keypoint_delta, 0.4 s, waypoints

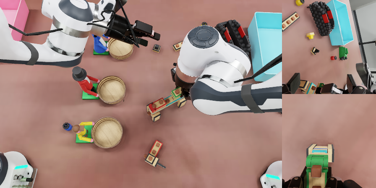R 137 765 308, 0 100 0, 49 0 -87, 32. L 27 630 446, 86 51 -2, 48 -82 -29, 77. Camera 896, -2 93 36, 100 2 0

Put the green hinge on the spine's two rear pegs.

R498501502515500471485500526 L500500500497504501502497498
